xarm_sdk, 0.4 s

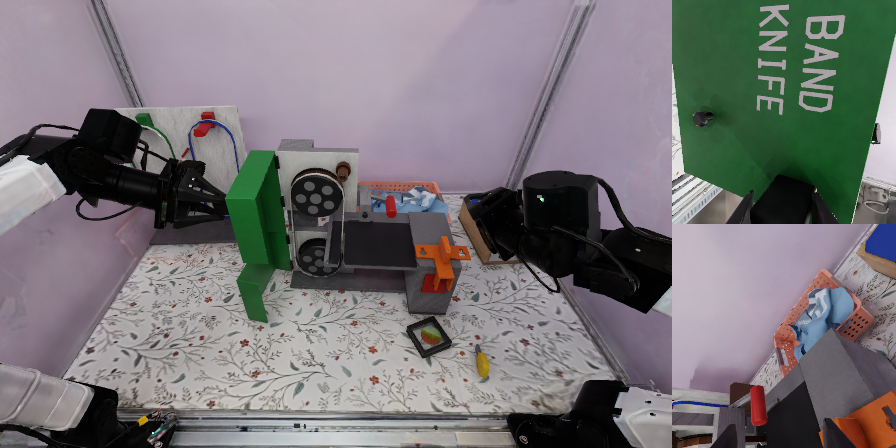R 285 -244 295, 93 18 -31, -17 -56 -81, 50. L 260 207 324, 13 -91 -39, 5 -38 92, 36. Camera -174 6 647, 77 1 -64, 0 -100 -1
right.set_servo_cartesian([284.9, -243.6, 295.4, -111.1, -29.6, -68.4])
right.set_gripper_position(446)
left.set_servo_cartesian([260.5, 206.5, 324.4, 112.8, -0.2, 8.0])
left.set_gripper_position(324)

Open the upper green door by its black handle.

right.set_gripper_position(443)
left.set_servo_cartesian([277.6, 227.8, 322.8, 115.0, -0.4, 7.5])
left.set_gripper_position(282)
